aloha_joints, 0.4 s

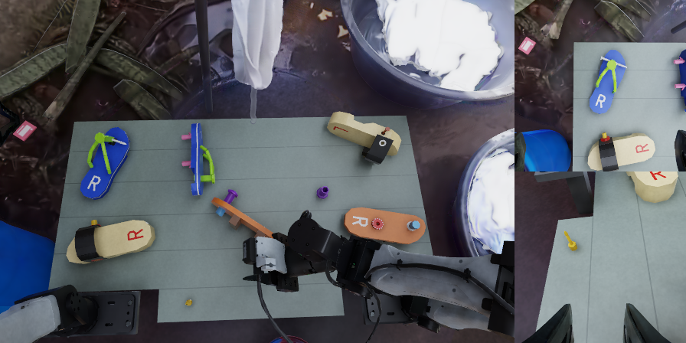R joints 65 88 21 29 -27 -9, 75 2 197, -11 83 -55, 99 2 -16, 34. L joints 13 77 98 -83 6 10, 277 381 460, 47 0 -88, 2 -100 1, 98. Camera 55 3 883, 31 -3 -95, -3 -100 2
[0.228, 1.345, 1.710, -1.452, 0.103, 0.181, 1.00, 1.134, 1.534, 0.363, 0.500, -0.466, -0.149, 0.35]

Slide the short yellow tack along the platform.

[0.228, 1.345, 1.710, -1.452, 0.103, 0.181, 1.00, 1.201, 1.884, 0.499, 0.773, -0.606, -0.295, 0.34]
